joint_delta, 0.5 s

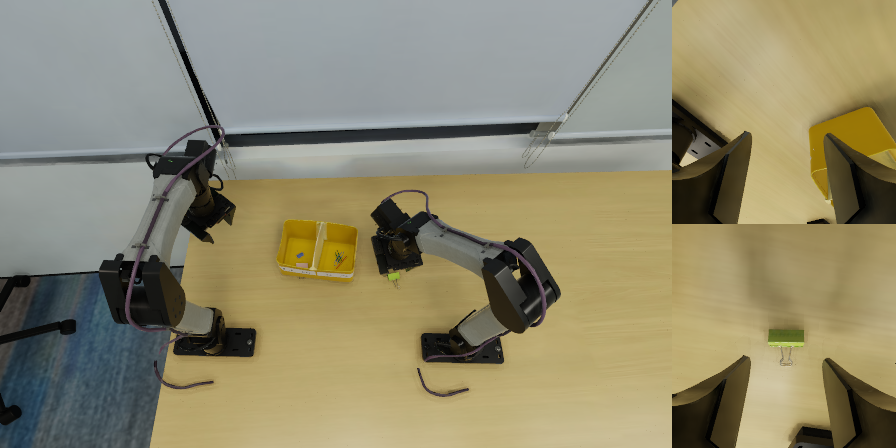R joints 39 88 50 -42 5 24, 199 -149 45, 20 5 -98, 25 -97 0, 60. L joints -1 82 75 -76 -10 -56, 241 306 169, 11 17 -98, 82 -57 -1, 59. Camera -183 5 989, 48 1 -88, 3 -100 0

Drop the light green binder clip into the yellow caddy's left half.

R498533474557499497501 L500500500500500500501
